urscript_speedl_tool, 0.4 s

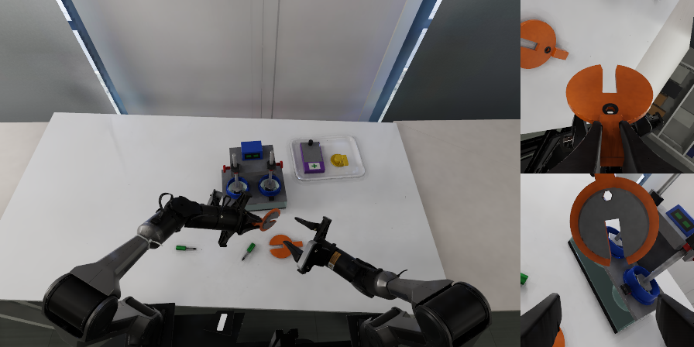R 104 817 337, -70 29 65, 41 -59 70, 70. L -2 760 344, 81 56 17, 42 -75 51, 16. Camera 960, 1 84 55, 100 -1 0

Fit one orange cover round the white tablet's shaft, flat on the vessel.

speedl(in_tool([-0.116, -0.021, -0.018, 0.44, -0.08, 0.44]), a=5) # right
rq_move(125) # right
speedl(in_tool([0.040, -0.050, -0.029, 0.05, 0.45, 0.53]), a=5) # left
rq_move(255) # left
